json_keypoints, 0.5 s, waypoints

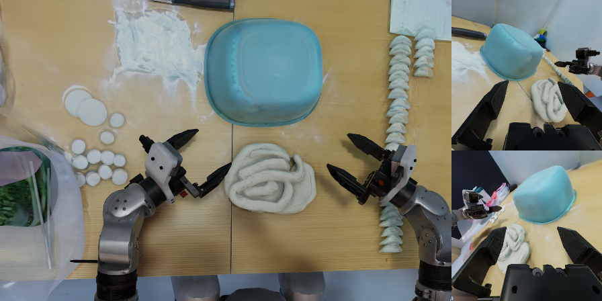R 285 -125 88, 58 77 -27, 61 -63 -49, 82. L 291 112 95, 56 -79 -24, -64 -60 48, 82. Camera 298 198 854, -1 -15 -99, 1 -99 15
{"right": {"points": [215.5, -216.9, 120.5, 254.0, -92.5, 113.2, 315.8, -156.6, 63.1]}, "left": {"points": [223.0, 206.8, 123.7, 257.8, 81.2, 119.3, 323.3, 142.6, 70.4]}}

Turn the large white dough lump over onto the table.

{"right": {"points": [205.5, -228.9, 111.9, 172.5, -116.3, 54.8, 272.1, -137.8, 46.4]}, "left": {"points": [233.8, 203.0, 114.7, 187.9, 94.7, 58.3, 289.6, 103.2, 51.9]}}
